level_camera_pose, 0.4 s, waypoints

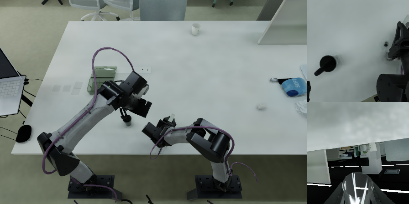R 97 872 431, 38 40 84, -88 -14 46, 21. L -72 667 395, 19 91 37, 89 0 -45, 90. Camera 940, 0 85 53, 100 0 0
R524718358538540584412486546021 L482667349519591537589500455090

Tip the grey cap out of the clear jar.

R523716358538538584409501541011
